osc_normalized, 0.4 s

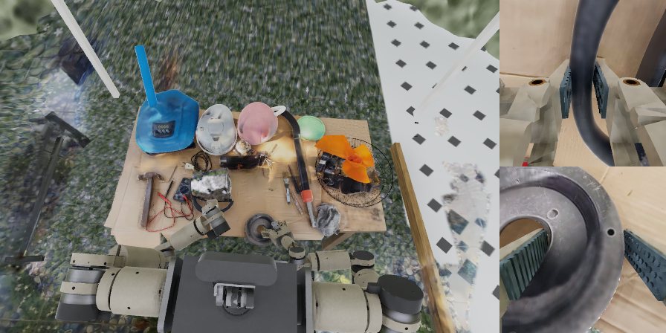R 334 -109 22, 51 27 -81, 47 -88 0, 61. L 376 155 36, 24 5 -97, 94 22 25, 17. Camera -15 -24 1326, 45 3 -89, 7 -100 1

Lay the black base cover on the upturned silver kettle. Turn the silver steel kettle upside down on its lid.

[0.017, -0.016, 0.153, -0.003, 0.003, 0.009, 0.46, -0.013, -0.043, 0.128, -0.094, 0.005, -0.024, 1.00]
